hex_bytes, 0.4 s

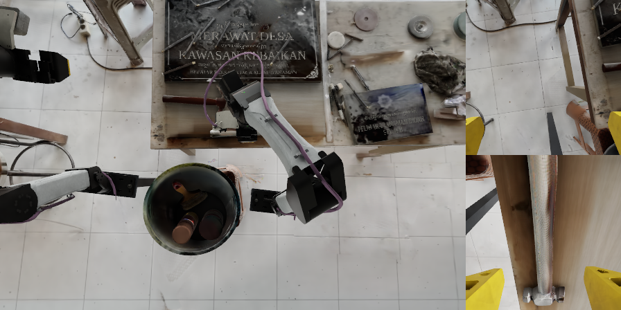R 78 715 176, 12 99 0, -3 1 100, 59. L -420 500 267, 7 89 45, 99 -2 -12, 94. Camera 817, 4 99 11, 100 -4 0

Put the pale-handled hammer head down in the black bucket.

8297F7A948008008005C7800800800800800800001
